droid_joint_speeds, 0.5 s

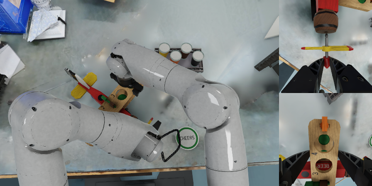R joints 19 -92 -41 -63 -141 1 -67, 466 44 139, -1 1 -100, -64 -77 0, 74. L joints 143 89 -140 -124 109 -38 7, 273 -43 95, 24 -12 -96, 73 -63 26, 20. Camera 120 6 1026, 34 -2 -94, -5 -100 0

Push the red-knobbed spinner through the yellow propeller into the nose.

[0.00, 0.00, 0.00, 0.00, 0.00, 0.00, 0.00, 0.63, -0.02, -0.02, 0.03, 0.00, 0.03, 0.03, 0.02, 1.00]
